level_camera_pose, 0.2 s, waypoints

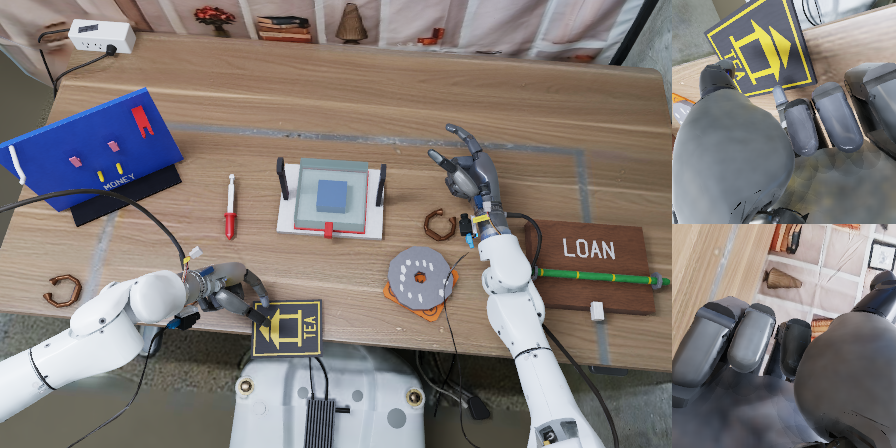R 201 891 541, -87 -4 48, -42 -45 -79, 95, tips -75 -110 230, -76 -227 227, -28 -136 138, -7 -141 132, 7 -153 121. L -139 966 223, 47 71 -53, -20 67 71, 50, tips -69 138 222, -71 200 222, -32 148 126, -15 158 120, 5 161 111. Camera 1036, 0 92 39, 100 0 0
R550723385413496548458455421095t500500500i500500500m500500500r500500500l500500500 L465741306547571447480567571050t500500500i500500500m500500500r500500500l500500500

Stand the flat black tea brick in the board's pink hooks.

L462742303565555447477580555049
